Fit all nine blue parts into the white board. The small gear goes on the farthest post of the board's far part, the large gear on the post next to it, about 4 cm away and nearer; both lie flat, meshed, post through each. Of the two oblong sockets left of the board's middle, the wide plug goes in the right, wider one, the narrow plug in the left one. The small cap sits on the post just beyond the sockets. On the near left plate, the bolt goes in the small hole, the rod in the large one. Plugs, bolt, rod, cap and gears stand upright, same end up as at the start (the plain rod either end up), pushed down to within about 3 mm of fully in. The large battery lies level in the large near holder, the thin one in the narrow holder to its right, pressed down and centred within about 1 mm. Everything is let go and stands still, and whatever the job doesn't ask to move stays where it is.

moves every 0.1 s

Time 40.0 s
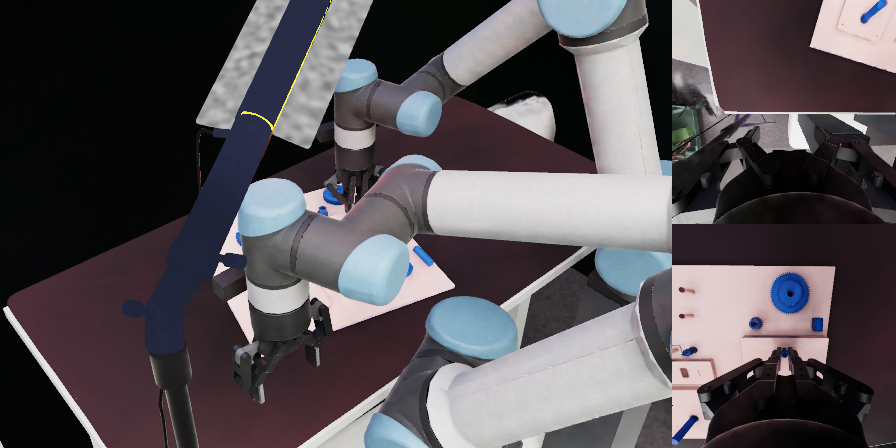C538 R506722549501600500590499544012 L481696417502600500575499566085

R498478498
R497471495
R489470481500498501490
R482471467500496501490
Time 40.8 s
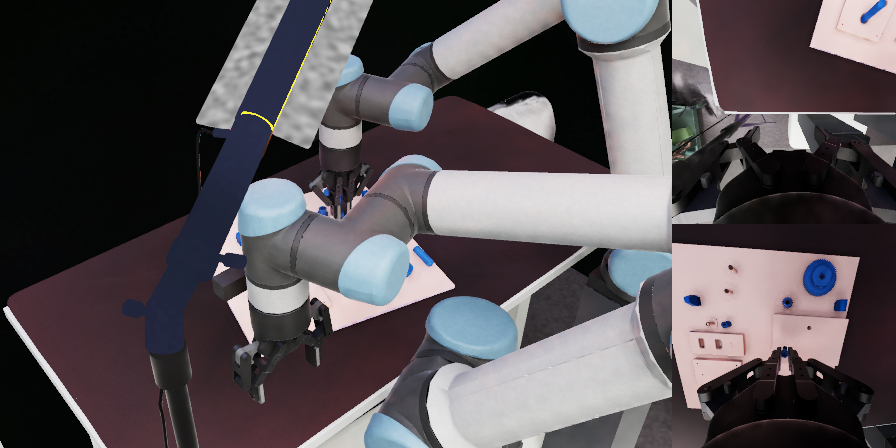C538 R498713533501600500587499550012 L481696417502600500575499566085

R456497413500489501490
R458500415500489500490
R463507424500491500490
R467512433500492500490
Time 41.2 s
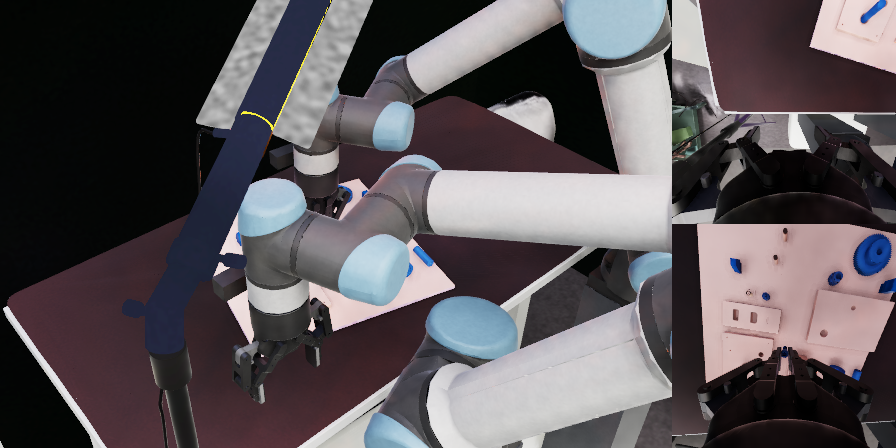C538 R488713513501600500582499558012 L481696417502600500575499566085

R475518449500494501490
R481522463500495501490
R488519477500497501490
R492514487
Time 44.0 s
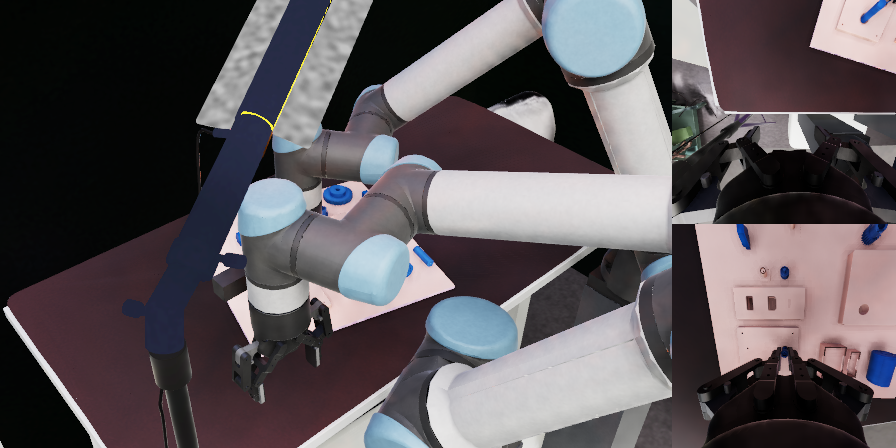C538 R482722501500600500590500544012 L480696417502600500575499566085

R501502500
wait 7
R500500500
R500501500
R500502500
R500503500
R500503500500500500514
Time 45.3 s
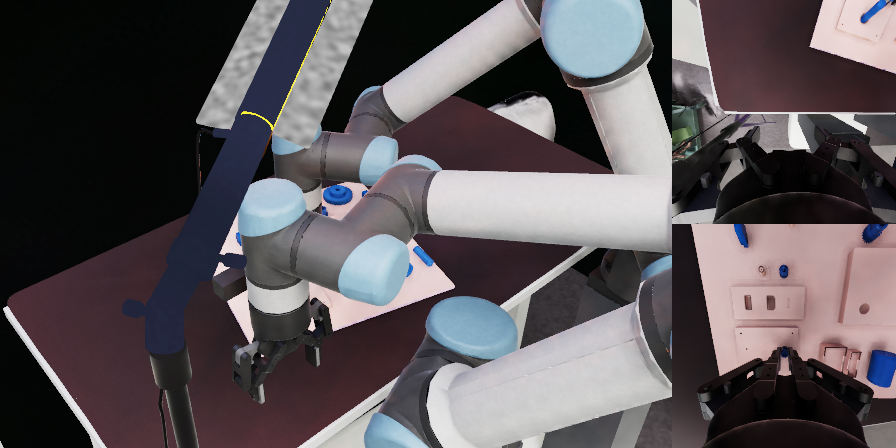C538 R482722501501600500590499544012 L480696417502600500575499566085

R500503500500500500509
R500494500500500500509
R500485500500500500509
R496474505
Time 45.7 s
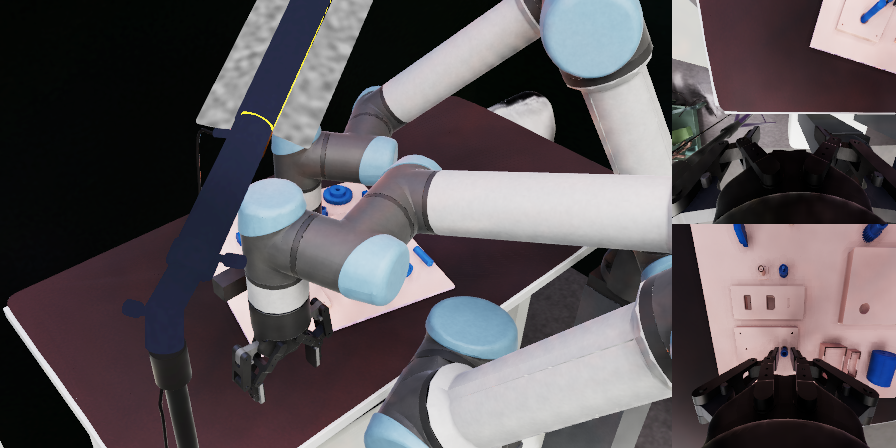C538 R482722501501600500590499544021 L480696417502600500575499566085

R491465509
R475469525
R460475539500499501500
R447483552
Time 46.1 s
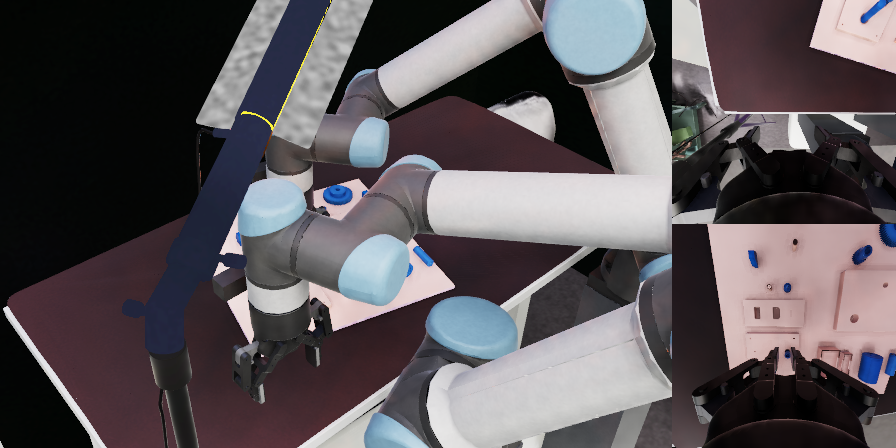C538 R479716504501600500590499544020 L480696417502600500575499566085

R438490561500498501500
R437496563
R438499563
R445504557500498500500
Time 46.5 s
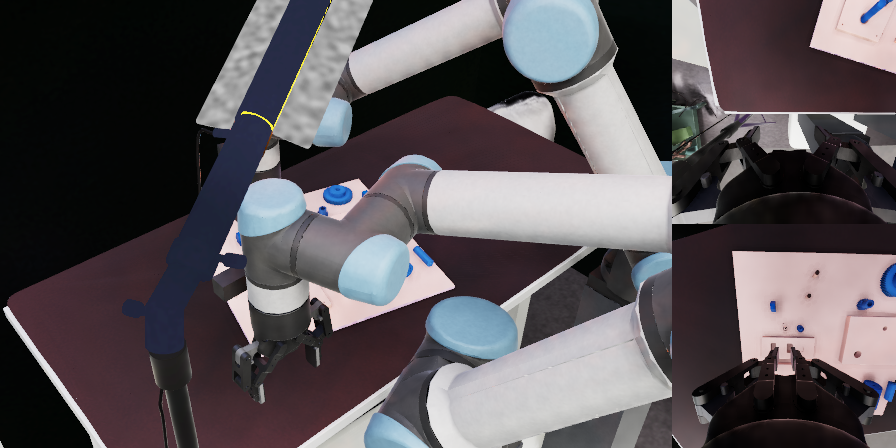C538 R462714520500600500589500546020 L480696417502600500575499566085

R451507551
R462512540
R471516531
R482515521
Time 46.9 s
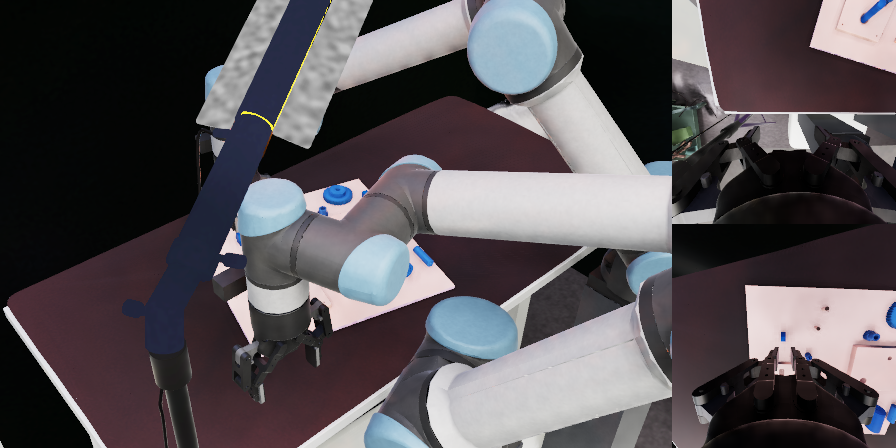C538 R452716530501600500588499547020 L480696417502600500575499566085

R489512513
R495508508
R497505505
R499502504
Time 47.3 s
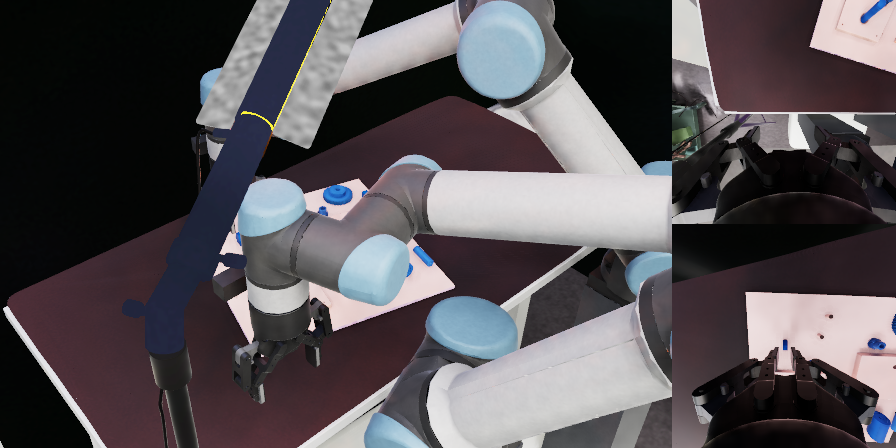C538 R451718532501600500588499547020 L480696417502600500575499566085

R499501503
R499500503
R499500502
hold
hold
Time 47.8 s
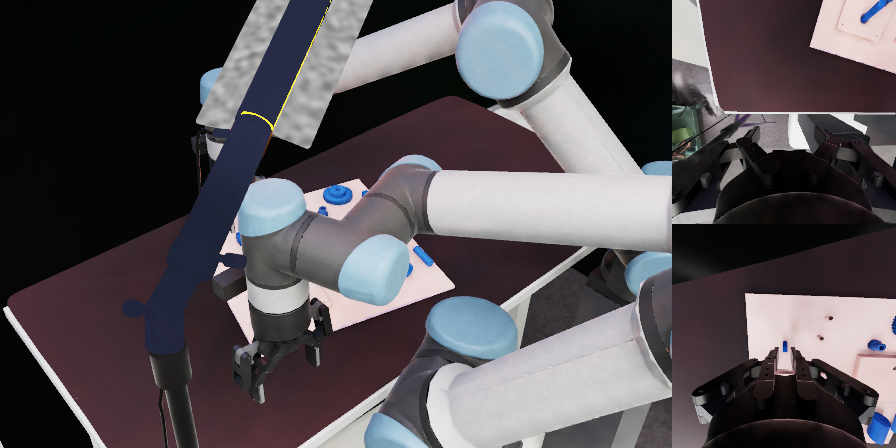C538 R450718533501600500588499547020 L481696417502600500575499566085

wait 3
R501505499500499500500
R502509499500497500500
R502515499
R503520499
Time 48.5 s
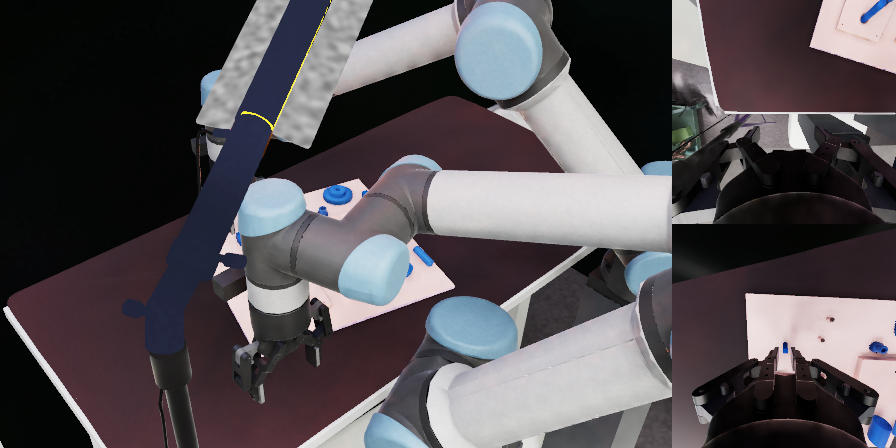C538 R450720533500600500588500548020 L481696417502600500575499566085

R502519500
R502516500
R501511500
R501507499
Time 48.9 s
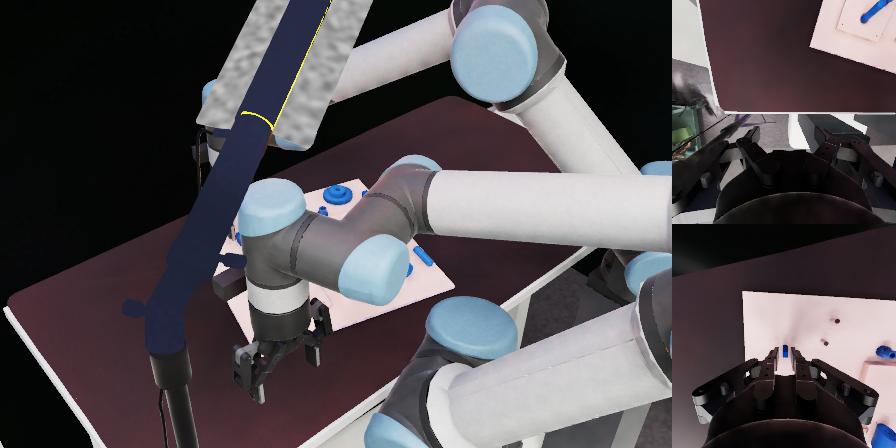C538 R450723533500600500587500549020 L481696417502600500575499566085

R502505499
R502503499
R502502499
R502502499
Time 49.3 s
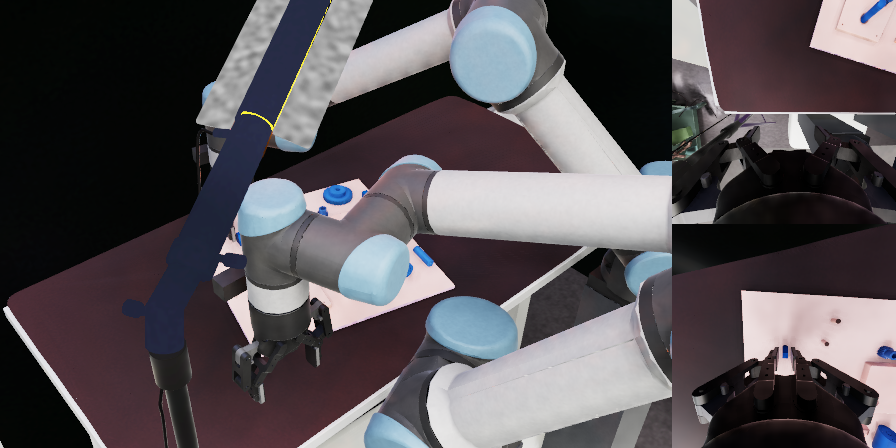C538 R450724533500600500587500549020 L481696417502600500575499566085

hold
hold
hold
hold
hold
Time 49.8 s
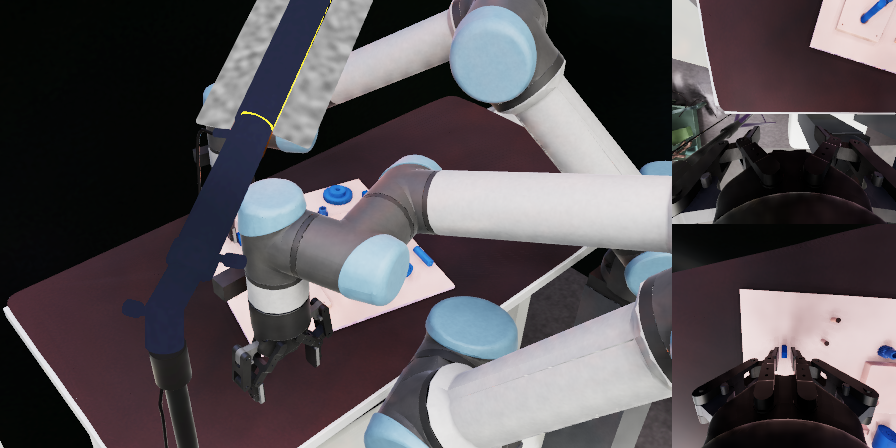C538 R451724533501600500587499549020 L481696417502600500575499566085

R499499500500500500480
R499499500500500500480
R499499500500500500480
hold
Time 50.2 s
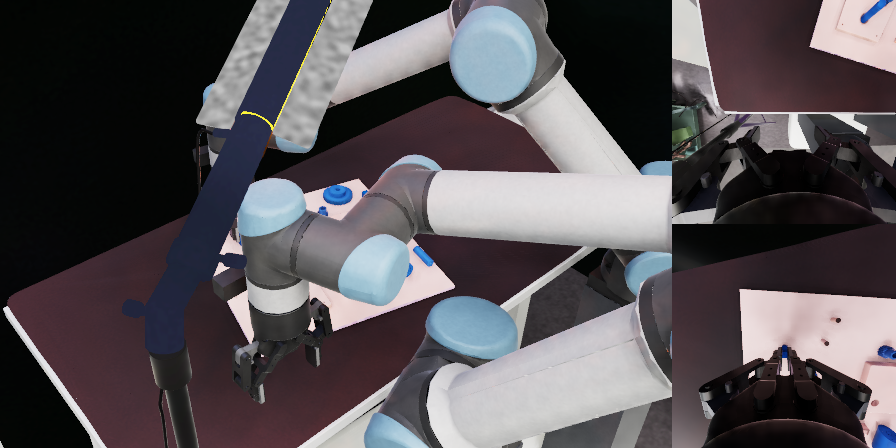C538 R451724533501600500587499549008 L481696417502600500575499566085

R499499500500500500492
R499499500500500500492
R499500500500500500492
R501491497
R503483493499501500492
R511479478495502498492
R517476464492503496492
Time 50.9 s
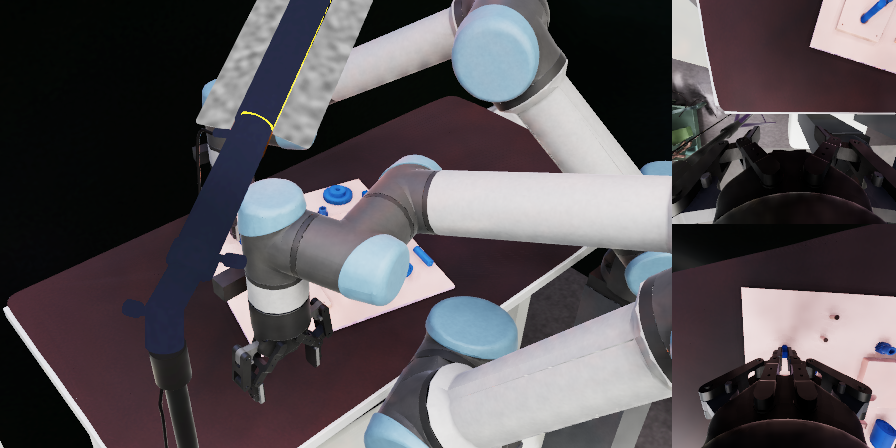C538 R451722531502600499588499548009 L481696417502600500575499566085

R523481452489504495492
R527487445487504494492
R525496450488504494492
R522503456490504495492
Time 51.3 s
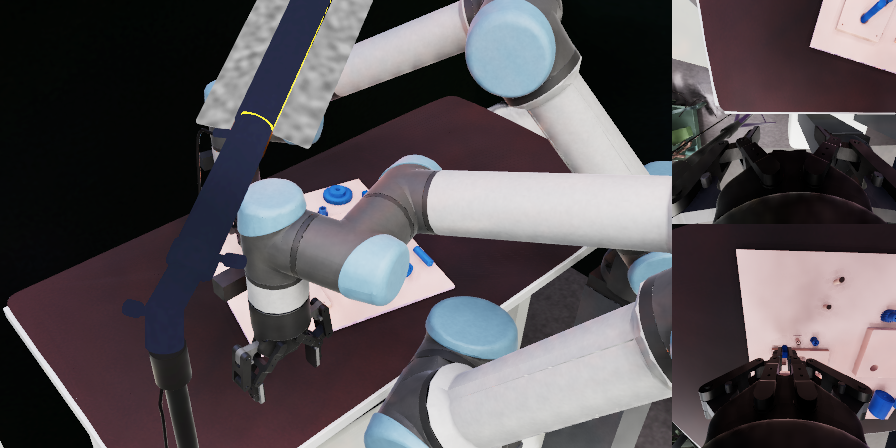C538 R457720519506599489589499546009 L481696417502600500575499566085

R515504470493503497492
R510504481496502498492
R506501489
R503499494
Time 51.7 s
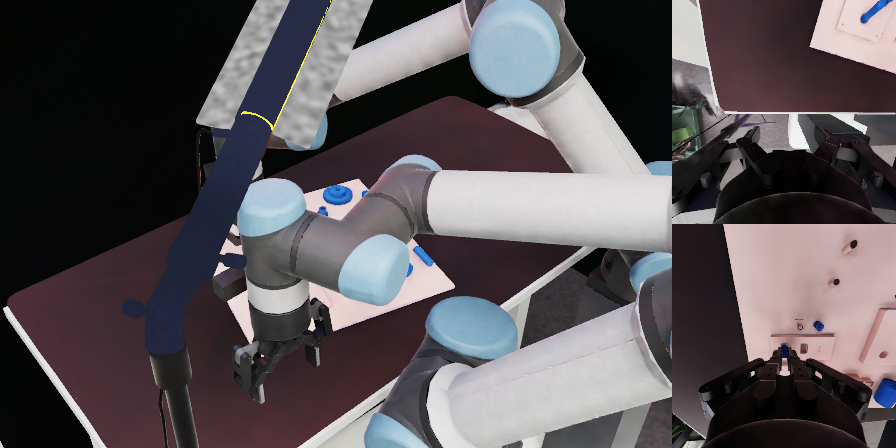C538 R460721514509598484590499544009 L481696417502600500575499566085

R502498497
R501497498
R501497499
R501497499
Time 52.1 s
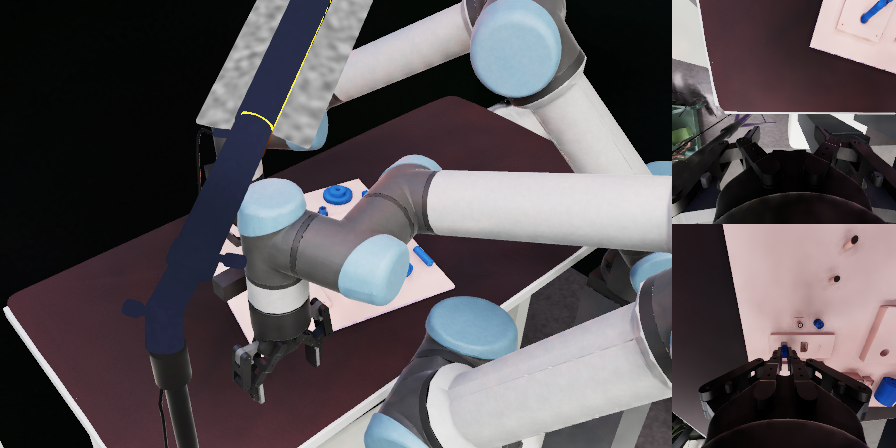C538 R460721513509598484590499544009 L481696417502600500575499566085

R500498500
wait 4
R500502500
R500503500
R500504500
R500505500
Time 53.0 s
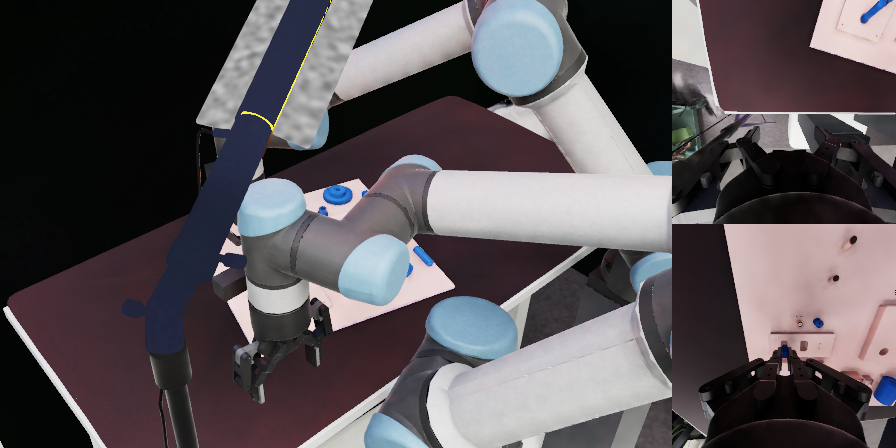C538 R460721513508598484590499544009 L481696417502600500575499566085

R500506500
R500507500
R500508501
R500508501
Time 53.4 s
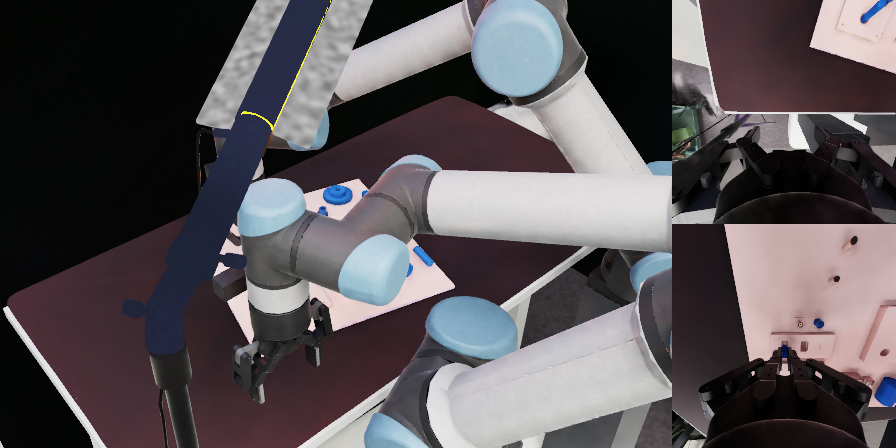C538 R460721513508598484590500544009 L481696417502600500575499566085

R500509501502500501492
R500509501504500502492
R500508501504500502492
R501507500503500501492
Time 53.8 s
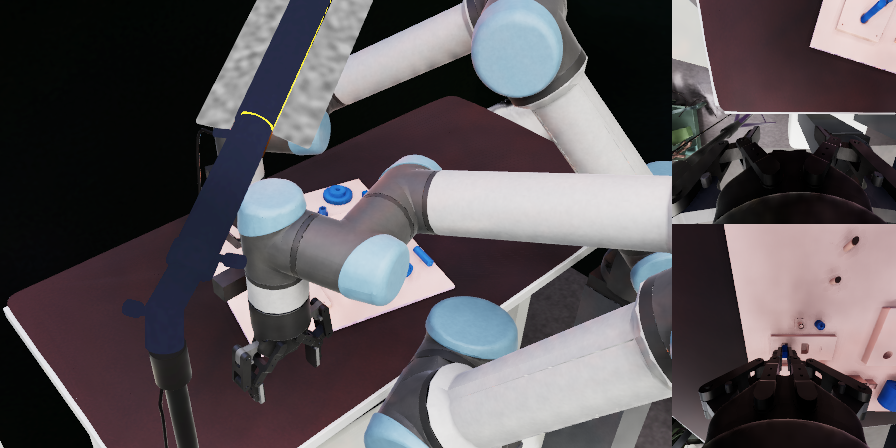C538 R460722513507599486590500544009 L481696417502600500575499566085

R500505500
R500503500
hold
hold
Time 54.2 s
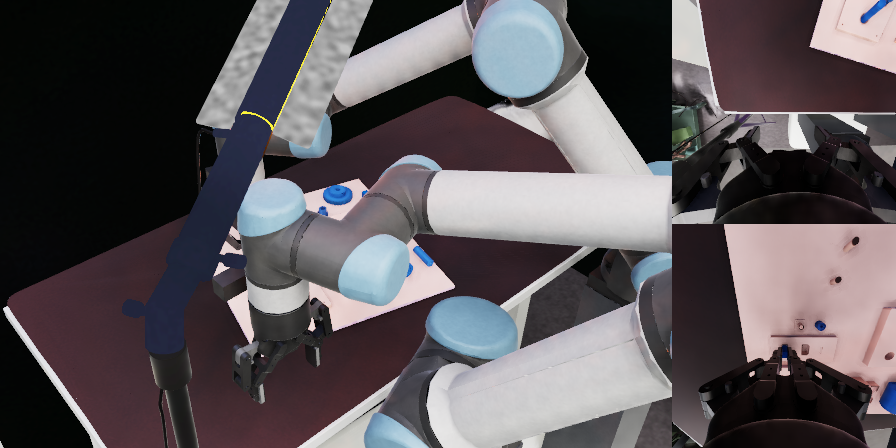C538 R460723513506599488590500544009 L481696417502600500575499566085

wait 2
R501502499502500501492
R501502499505500502492
R501503499508500504492
R501502498510500505492
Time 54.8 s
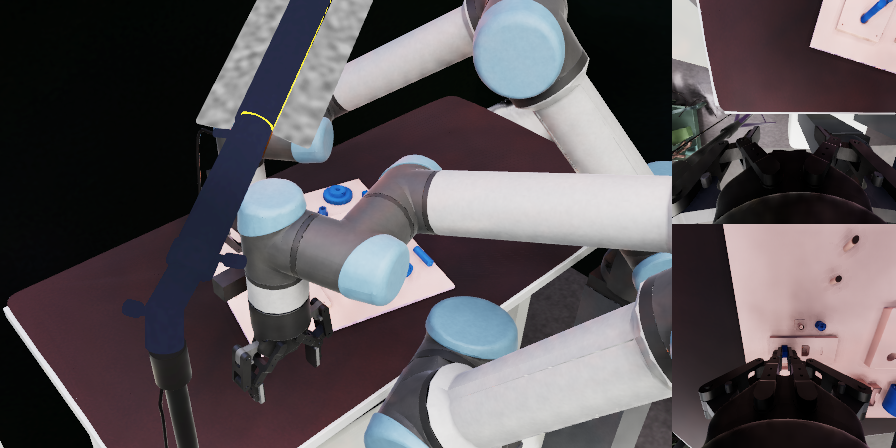C538 R460724513505599491590499544009 L481696417502600500575499566085

R500500498510500505492
R500500499509500505492
R500500499506500503514
R500500499504500502509
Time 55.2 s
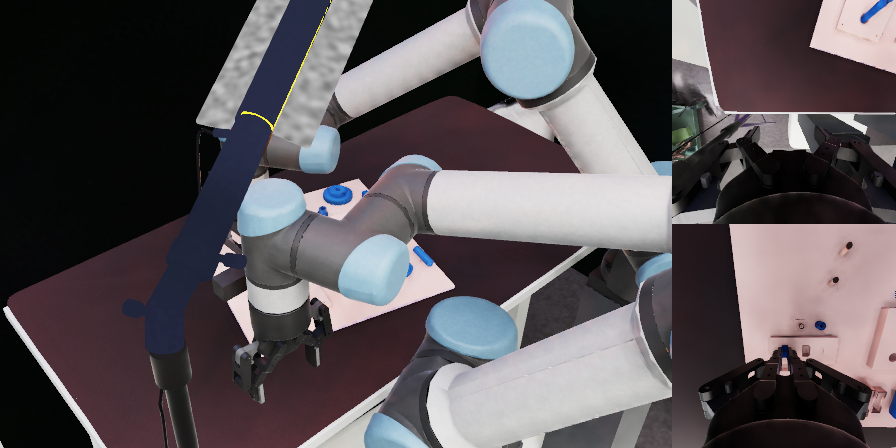C538 R460724513501600499590500544009 L481696417502600500575499566085

R501492500502500501509
R501484500501500501509
R502472503
R503462507
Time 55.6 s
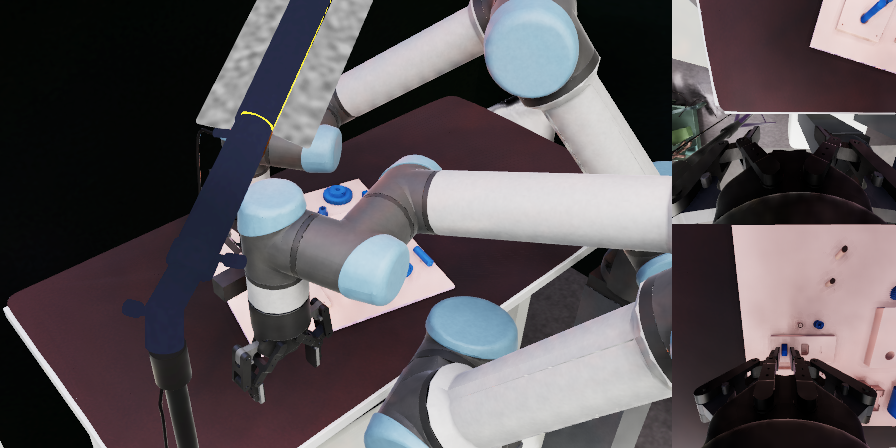C538 R460722513501600500590499544017 L481696417502600500575499566085

R510466522
R516473537
R520484546
R522494549
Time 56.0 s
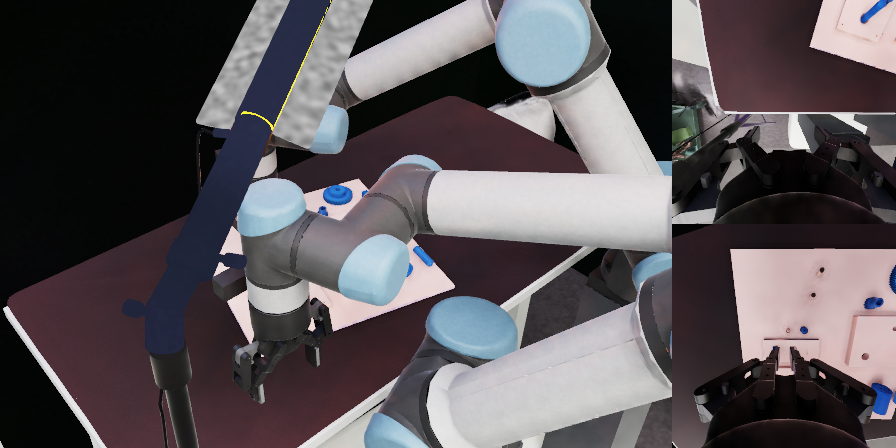C538 R464717519500600500590500544017 L481696417502600500575499566085

R519504541
R515510533
R509509522
R505507514
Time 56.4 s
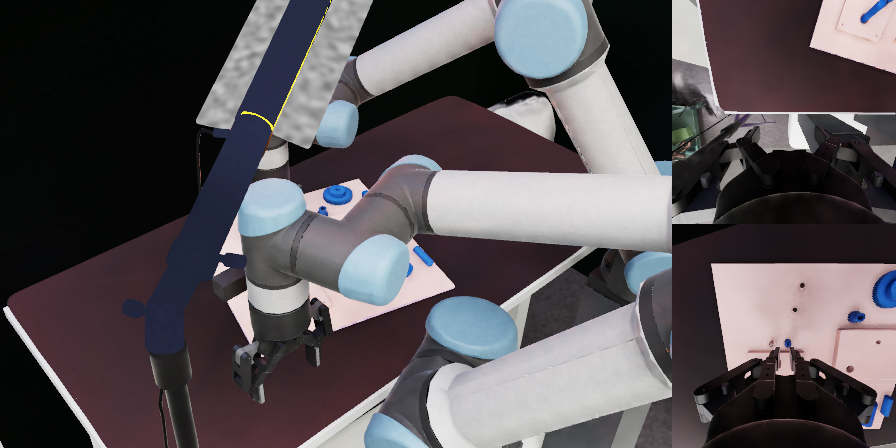C538 R467719527500600500590500544017 L481696417502600500575499566085

R502503508
R501502505
R501501503
R501501502
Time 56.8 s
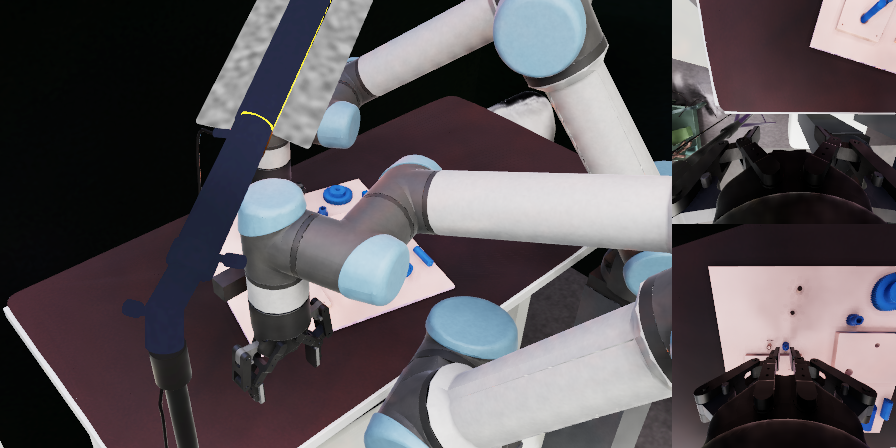C538 R468719529500600500590500544017 L481696417502600500575499566085

R501500502
hold
hold
hold
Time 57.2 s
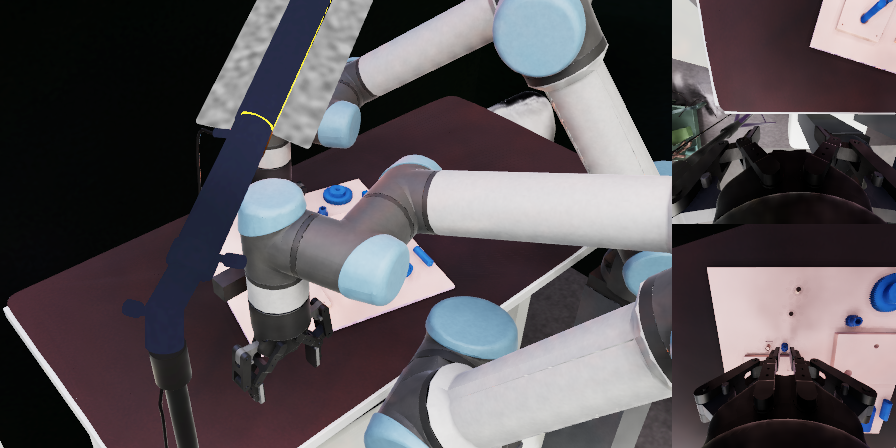C538 R468720529500600500590500544017 L481696417502600500575499566085

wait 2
R500504499
R500509499
R500512500
R500515500
R500516500
R500516500
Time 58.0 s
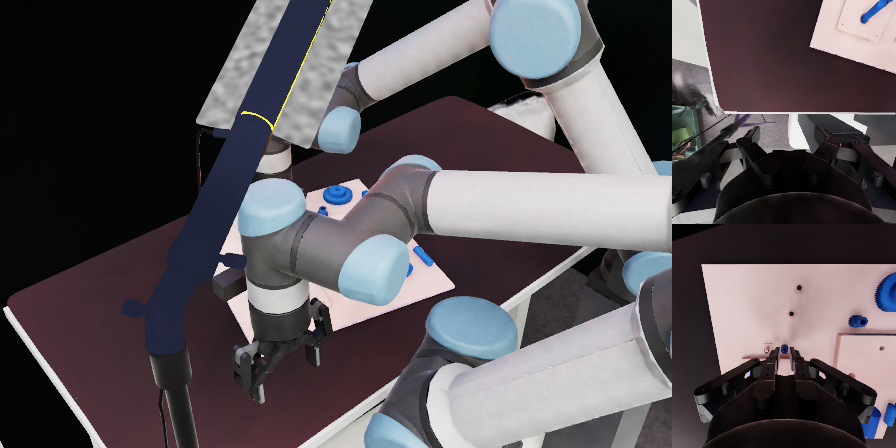C538 R468722529500600500590500544017 L481696417502600500575499566085

R500514500
R500512500
R500509500
R500506500
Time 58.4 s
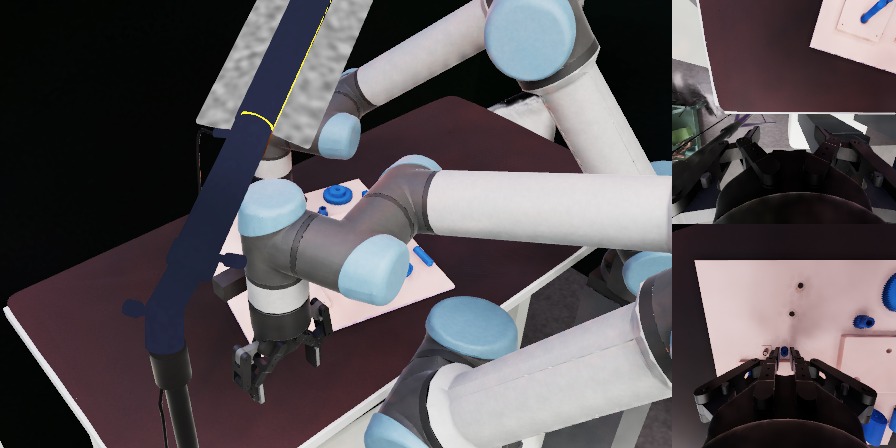C538 R468725529500600500590500544017 L481696417502600500575499566085

R500504500
R500503500
hold
hold
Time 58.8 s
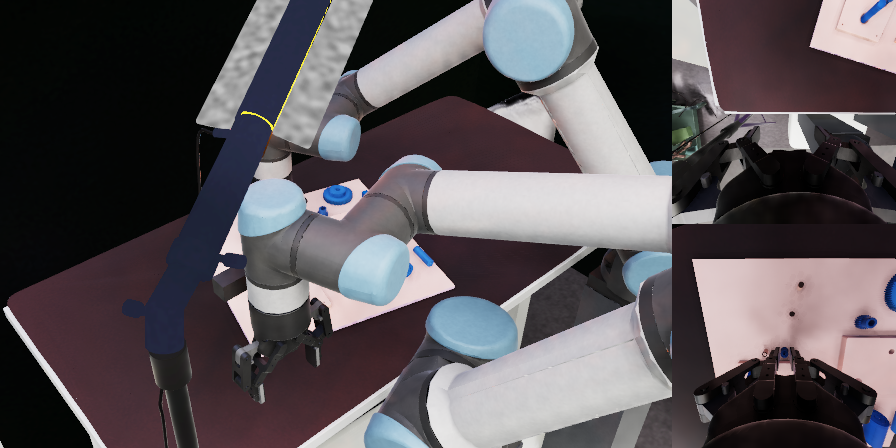C538 R468726529500600500590500544017 L481696417502600500575499566085

hold
hold
hold
R499499500500500500483
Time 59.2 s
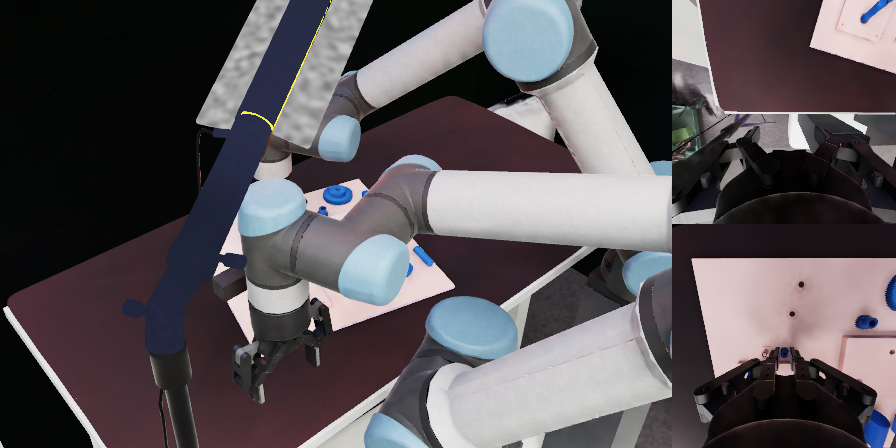C538 R468726529500600500590500544017 L481696417502600500575499566085

R499499500500500500483
R499499500500500500483
hold
R499499500500500500488
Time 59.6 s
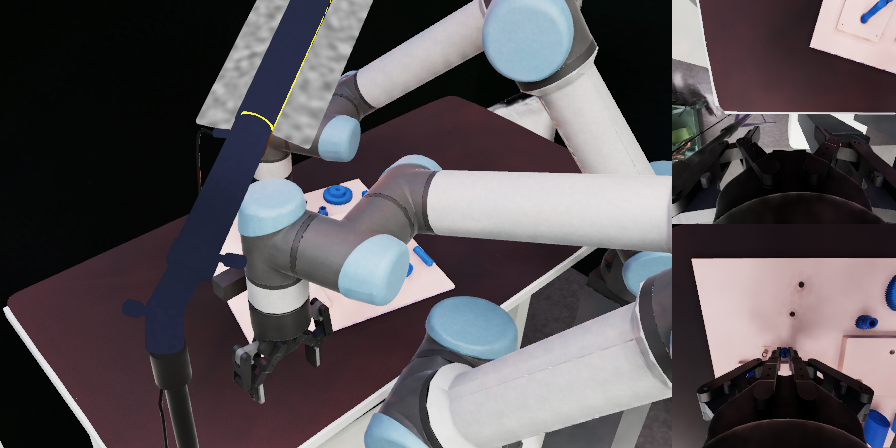C538 R468726529500600500590500544012 L481696417502600500575499566085

R499499500500500500488
R499492499500500500488
R499485499
R496474497500496500490
R492463495500493500490
R483467491500486500490
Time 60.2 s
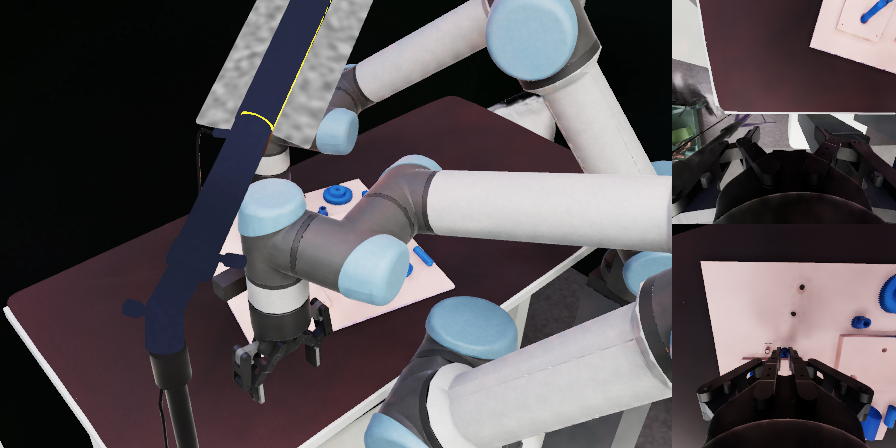C538 R467722529501600500589499546012 L481696417502600500575499566085

R476475487500479500490
R478490488500481501490
R482504490500484501490
R489509493500490500490
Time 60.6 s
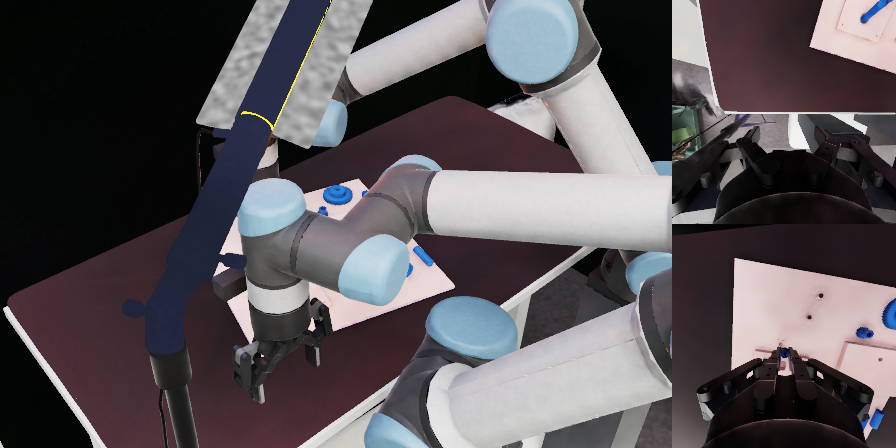C538 R462718526501600500581500558012 L481696417502600500575499566085

R494509495500494500490
R496506497500497500490
R498503498
R498502499
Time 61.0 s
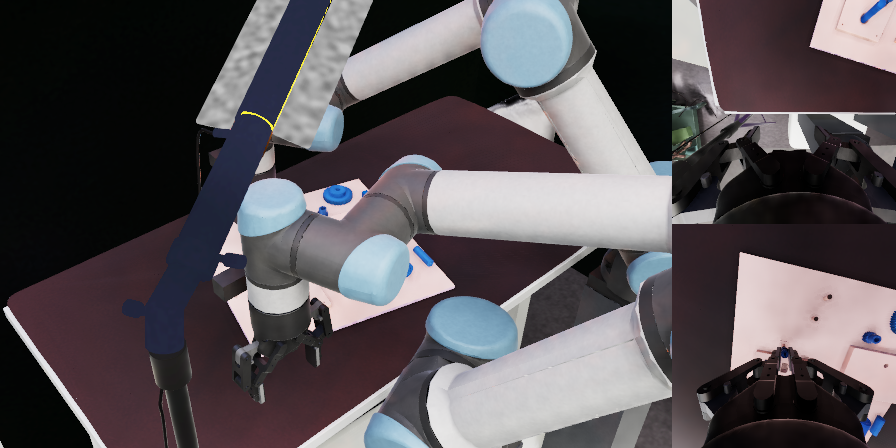C538 R461720526501600500579500561012 L481696417502600500575499566085

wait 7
R501501500
R501502500
R501503500500502500490
R501504500500505500490
R501505500500508500490
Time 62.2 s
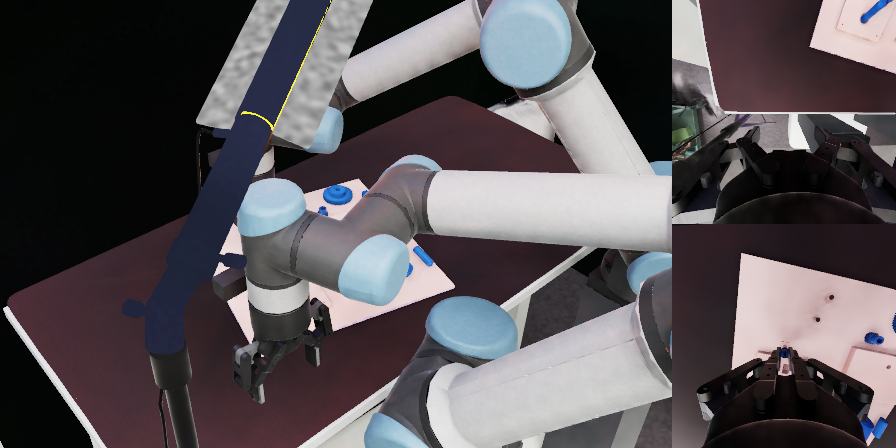C538 R461721525500600500580500560012 L481696417502600500575499566085

R501505500500510500490
R501505500500511500490
R501505500500512500490
R501505500500513499490
